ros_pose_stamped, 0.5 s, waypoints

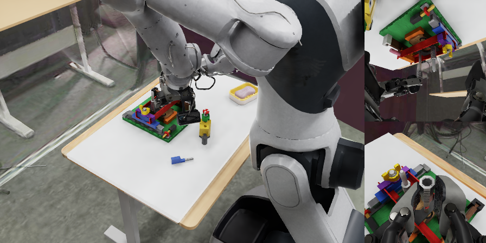R 463 -32 173, 70 66 -27, 69 -73 1, 18. L 308 124 202, 28 -23 -93, 63 78 -1, 108. Camera -219 846 883, 43 -64 -64, -83 -56 0
right_pose: {position: {x: 0.4629, y: -0.0317, z: 0.1733}, orientation: {x: -0.741, y: -0.298, z: -0.561, w: 0.219}}
right_gripper: {position: 0.0176}
left_pose: {position: {x: 0.3076, y: 0.1237, z: 0.2025}, orientation: {x: 0.328, y: 0.926, z: -0.065, w: 0.173}}
left_gripper: {position: 0.1083}

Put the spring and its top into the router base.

right_pose: {position: {x: 0.4626, y: -0.0316, z: 0.1442}, orientation: {x: -0.739, y: -0.295, z: -0.562, w: 0.225}}
right_gripper: {position: 0.0000}
left_pose: {position: {x: 0.3072, y: 0.1233, z: 0.2025}, orientation: {x: 0.327, y: 0.927, z: -0.065, w: 0.174}}
left_gripper: {position: 0.1094}
